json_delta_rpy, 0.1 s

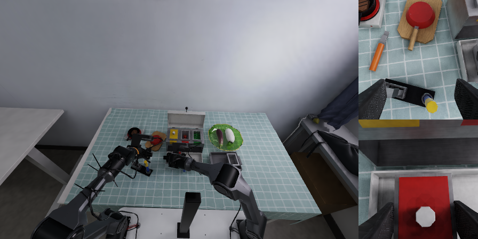R 350 47 58, 55 -2 -83, -2 -100 2, 60. L 293 228 203, 58 -6 -82, -12 -99 -1, 71. Camera -110 38 865, 70 0 -71, 2 -100 2

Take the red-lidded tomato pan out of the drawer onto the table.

{"right": {"position": {"x": -1.1, "y": -0.5, "z": 14.2}, "rotation": {"roll": 0.2, "pitch": 0.1, "yaw": -0.2}, "grip": 0.54}, "left": {"grip": 0.70}}
